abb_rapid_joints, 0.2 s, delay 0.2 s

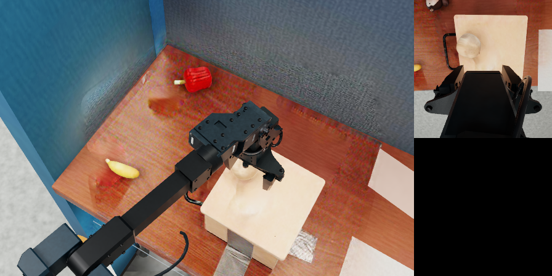R joints -8 1 3 2 81 -11, 316 -44 199, 13 -1 -99, 5 -100 1, 56. Camera 4 -193 879, 40 30 -87, 59 -81 0
MoveAbsJ [-8.4,1.1,2.8,2.0,80.5,-10.9], vmax, fine, tool0;
g_MoveTo 56.0;

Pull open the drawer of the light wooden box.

MoveAbsJ [-3.8,1.2,1.9,0.3,82.3,-17.2], vmax, fine, tool0;
g_MoveTo 40.3;
